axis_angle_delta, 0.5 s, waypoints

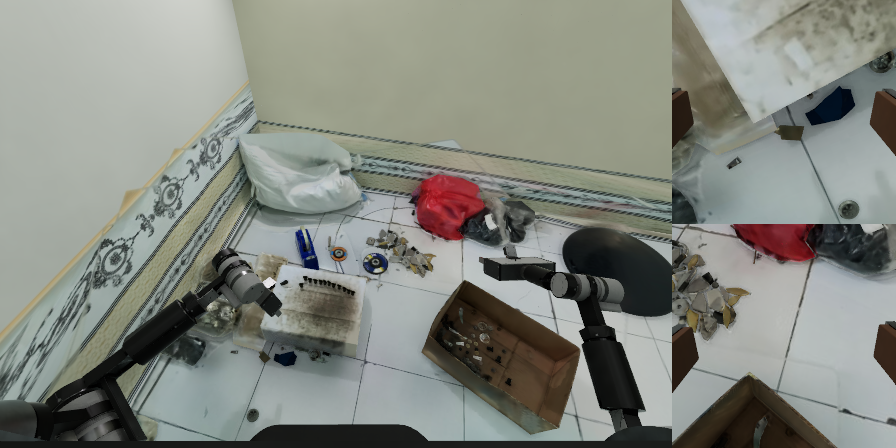R 696 -475 277, 72 0 -69, 1 -100 2, 74. L 576 202 226, 16 -13 -98, -63 -78 0, 74. Base. Camera 134 -1 1072, 67 1 -75, 0 -100 -1

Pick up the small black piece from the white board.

right position: 0.0 0.0 0.0
left rotation: -0.39 -0.89 -0.23 0.1
base: 2.3 -1.2 0.9
